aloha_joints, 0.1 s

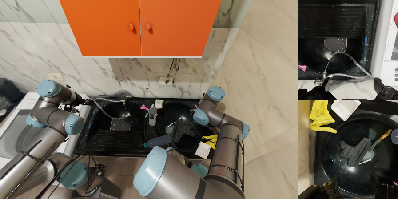R joints 54 -115 132 -122 -82 -46, 391 -384 262, 29 -4 -96, -17 98 -10, 66. L joints 71 -127 129 -117 -82 -17, 374 364 350, 45 0 -89, 0 100 0, 88. Camera -120 -48 971, 67 0 -75, 2 -100 2
[1.242, -2.223, 2.258, -2.049, -1.428, -0.288, 1.00, 0.940, -2.009, 2.306, -2.135, -1.432, -0.796, 0.76]

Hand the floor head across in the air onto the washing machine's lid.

[1.242, -2.223, 2.258, -2.049, -1.428, -0.288, 1.00, 1.076, -1.682, 2.334, -2.378, -1.629, -0.869, 0.77]
